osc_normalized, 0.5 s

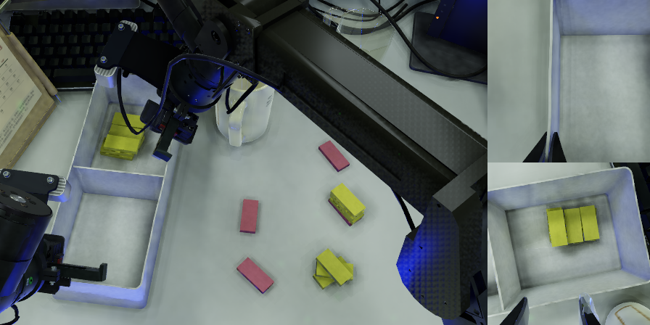R 409 62 123, 18 42 -89, 95 -30 5, 33. L 260 189 60, 56 -8 -83, -14 -99 0, 2. Camera -5 -5 711, 51 -4 -86, -1 -100 4

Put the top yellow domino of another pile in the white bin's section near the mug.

[-0.103, -0.347, 0.082, -0.063, 0.058, -0.211, 0.22, 0.000, 0.000, 0.000, 0.000, 0.000, 0.000, 0.99]
